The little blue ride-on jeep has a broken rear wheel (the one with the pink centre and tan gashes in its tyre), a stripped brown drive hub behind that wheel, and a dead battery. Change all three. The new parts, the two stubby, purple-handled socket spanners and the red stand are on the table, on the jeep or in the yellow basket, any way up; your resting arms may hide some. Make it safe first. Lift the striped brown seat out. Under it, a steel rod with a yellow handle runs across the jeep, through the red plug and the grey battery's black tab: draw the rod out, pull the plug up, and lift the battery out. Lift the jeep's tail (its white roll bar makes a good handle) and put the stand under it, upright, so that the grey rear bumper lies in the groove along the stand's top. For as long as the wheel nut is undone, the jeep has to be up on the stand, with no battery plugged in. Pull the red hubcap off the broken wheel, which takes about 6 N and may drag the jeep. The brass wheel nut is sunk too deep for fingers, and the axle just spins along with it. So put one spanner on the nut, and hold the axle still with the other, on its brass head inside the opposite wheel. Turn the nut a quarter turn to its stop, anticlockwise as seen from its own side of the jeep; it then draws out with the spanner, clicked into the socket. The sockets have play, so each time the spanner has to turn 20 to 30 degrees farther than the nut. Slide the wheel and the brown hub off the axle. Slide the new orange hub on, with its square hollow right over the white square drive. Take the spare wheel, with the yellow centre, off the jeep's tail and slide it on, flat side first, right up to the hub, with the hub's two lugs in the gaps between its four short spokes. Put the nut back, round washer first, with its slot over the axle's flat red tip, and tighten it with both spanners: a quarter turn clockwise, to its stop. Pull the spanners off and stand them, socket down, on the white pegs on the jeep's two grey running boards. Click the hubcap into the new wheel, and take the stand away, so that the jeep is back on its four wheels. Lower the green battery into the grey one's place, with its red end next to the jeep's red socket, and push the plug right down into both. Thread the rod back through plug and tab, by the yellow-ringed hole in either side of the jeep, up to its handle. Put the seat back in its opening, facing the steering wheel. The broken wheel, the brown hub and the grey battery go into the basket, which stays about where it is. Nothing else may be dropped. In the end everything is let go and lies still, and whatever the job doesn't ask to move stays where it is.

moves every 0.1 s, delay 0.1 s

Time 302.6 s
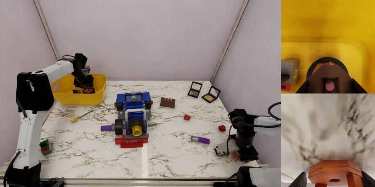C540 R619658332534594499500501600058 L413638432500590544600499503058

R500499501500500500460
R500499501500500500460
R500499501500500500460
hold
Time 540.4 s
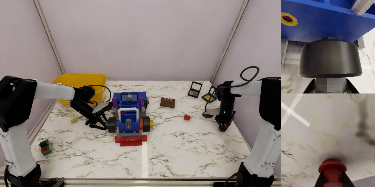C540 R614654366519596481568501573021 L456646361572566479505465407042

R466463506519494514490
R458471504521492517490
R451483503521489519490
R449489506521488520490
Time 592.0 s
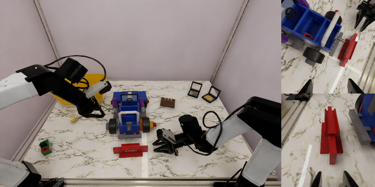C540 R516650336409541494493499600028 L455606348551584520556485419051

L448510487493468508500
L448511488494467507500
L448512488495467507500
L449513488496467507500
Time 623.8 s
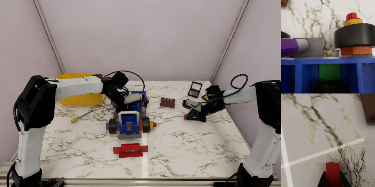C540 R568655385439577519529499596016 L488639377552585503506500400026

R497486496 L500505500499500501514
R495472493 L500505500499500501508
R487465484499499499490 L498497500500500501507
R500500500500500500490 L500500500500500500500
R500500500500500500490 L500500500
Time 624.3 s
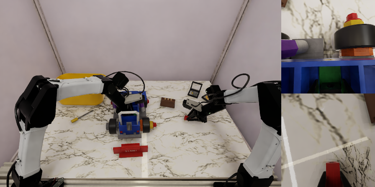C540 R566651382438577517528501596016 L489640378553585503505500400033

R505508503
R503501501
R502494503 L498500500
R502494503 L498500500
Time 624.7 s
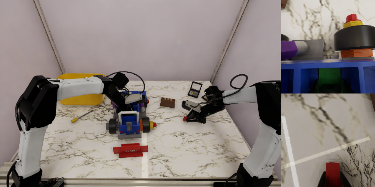C540 R567655381438577515528504596016 L489640378553585502505499400033

R502494503 L498500500
R502494503 L498500500
R502494503 L498500500
R502494503 L498500500
R502494503 L498500500
R501494503 L498500500
R501494503 L498500500
R500494502 L498500500
R500494502
R500495502
R500495502
R500494502
R500494502 L500500500500500500500
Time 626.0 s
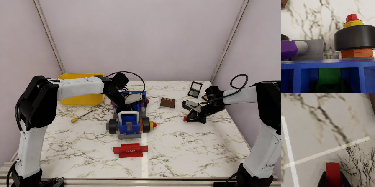C540 R567655382439577515529504596016 L489640378553585502505500400032

R500494502
R500494502
R500494502
R500495502
R500496502
R500498502
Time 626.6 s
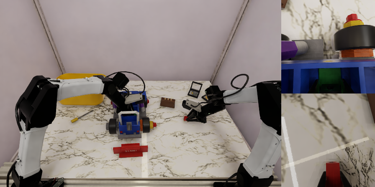C540 R567654382438577516529503596016 L489640378553585502505500400032

hold
hold
hold
hold
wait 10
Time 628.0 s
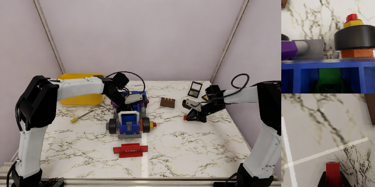C540 R567653382439577517528502596016 L489640378553585502505500400032

hold
R500501499
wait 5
R500503499501500500490 L501497500
R500505500502500500490 L502494500
R500505499 L503490500
R500506499503500500490 L504486500
R500507497 L506480501
R500506497 L508475501
R500504498 L509478502
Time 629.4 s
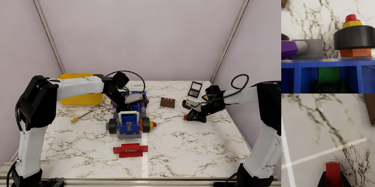C540 R567654383439577518529500596016 L489637378553585502505499400032

R500503498 L508481500
R500504498 L506484499
R500504497 L507483500
R500504497 L507483502
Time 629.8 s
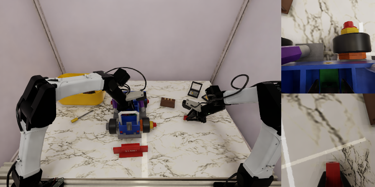C540 R567654383439577519529500596016 L490634377553585502505499400032

R500504497 L507483502
R501504497 L506484501
R501504497 L506485501
R500504497 L506486501
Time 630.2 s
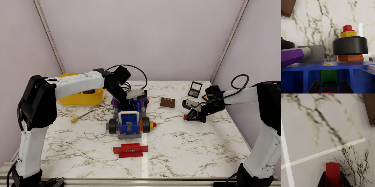C540 R567654383439577519529499596016 L491631377553585501505499400032

R500504496 L506487502
R500504496 L505489502
R500504497 L505490502
R500504497 L504491502
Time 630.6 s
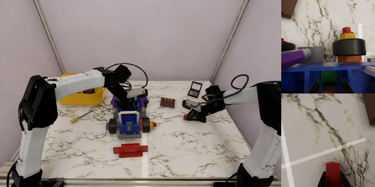C540 R567654383439577519529499596016 L492630377553585501505498400032

R500504496 L504491502
R500504497 L505491502
R500504497 L505491503
R500504497 L505490503
R501504497 L505491503
R500504497 L505490503
R500503497 L505490503
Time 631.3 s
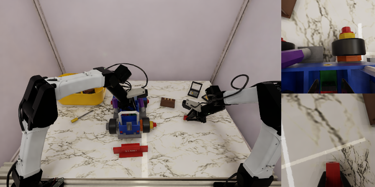C540 R567654383439577519529500596016 L492630377552585501505498400032

R500503497 L505490503
R500503497 L505491503
R500503497 L504491503
R500502498 L504492502
R500502498 L503493501
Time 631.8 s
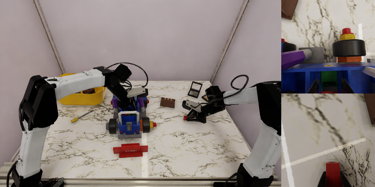C540 R567654383439577519529499596016 L492630378553585501505499400032

R500502498 L503494501
R500502498 L503493501
R501502498 L503494501
R500502498 L503493501
R500501498 L503493502
L503493502
L503493502
L503494502
L503494501
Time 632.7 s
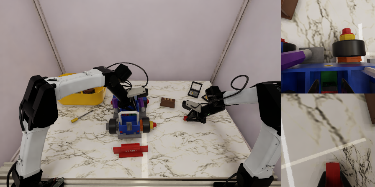C540 R567655383439577519529500596016 L492629378553585501505499400032

L502495501
L502496501
L502496501
L502496501
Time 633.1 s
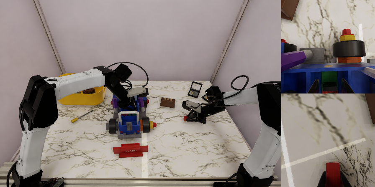C540 R567655382439577519529499596016 L492629378553585502505499400032

L502496501
L502496501
L502496501
L501497501
L501497500
L501498501
L501498500
L501498500
L501498500
L501498500
L501497501
L501498501
L501498501
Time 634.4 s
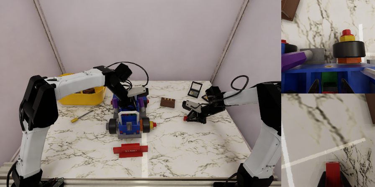C540 R567655382439577519529499596016 L493628378553585502505499400032

L500499500
L500499500
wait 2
R500500500500500500514
R500501500500500500512
R500500500500500500511
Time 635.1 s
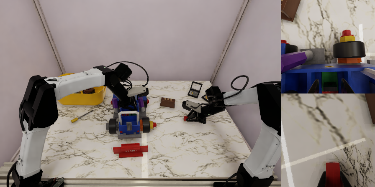C540 R567655382439577519529499596027 L493628378553585502505499400032

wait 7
R497499501
R495499502
R493499503
R492498503
R491498504
R493498504
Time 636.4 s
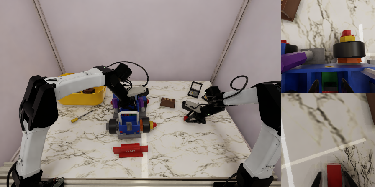C540 R566655382439577518528499596027 L493628378553585502505499400032

R495498504
R497498505
R497498505
R497498505
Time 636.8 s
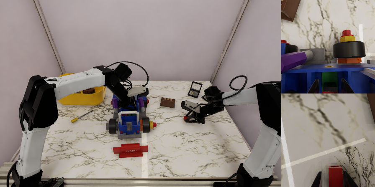C540 R566655382439577518528500596027 L493628378553585502505499400032

R497498504
R497498504
R497498504
R497498504
R497498504
R498498504
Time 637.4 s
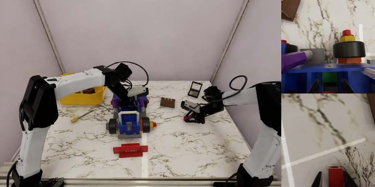C540 R565655382439577519528500596027 L493628378553585502505499400032

R499498504
R500498504
R500498504
R500498504
R500499503
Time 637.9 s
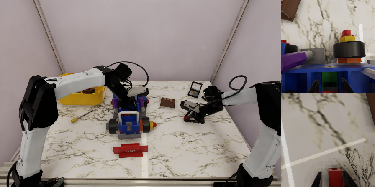C540 R565654383439577519529499596027 L493628378553585502505499400032

hold
hold
R500502499
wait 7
R500501499499500499473
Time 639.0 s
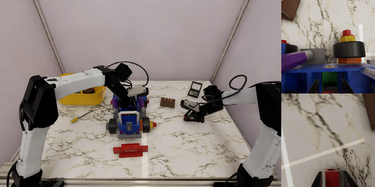C540 R565654383439577520529498596027 L493628378553585502505499400032

R500502499499500499473
R500501499499500500485
R500501499499500500485
R500501499499500500485
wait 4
R497486499499499500490 L486481499500499498500
R493470498 L472462498500498497500
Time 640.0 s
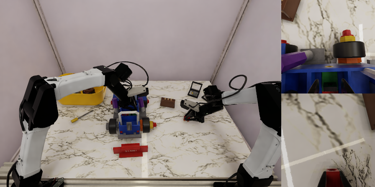C540 R565654383439577519529499596016 L493628378553585502505499400032

R479456497499496500490 L455448496499495495500
R467447494500494500490 L442441495499494493500
R460450491500492500490 L440455493498494494500
R460459489499493499490 L446474490496495495500
